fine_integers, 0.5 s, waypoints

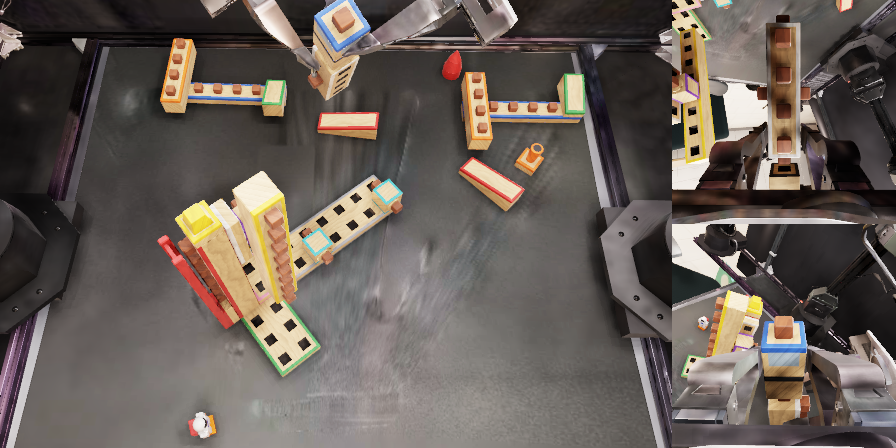R 58 0 411, -39 80 -45, 71 57 40, 31. L 103 12 339, -56 -53 -63, 53 -82 23, 31. Camera -254 2 729, 41 0 -91, 1 -100 0
5789,-22,41128,-6936,-20702,-9616,3083,10258,1193,33941,24333,5738,-10327,3119

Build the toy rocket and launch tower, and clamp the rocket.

5888,23,40740,-6910,-20764,-9621,0,10324,1216,33922,24331,5733,-10341,0
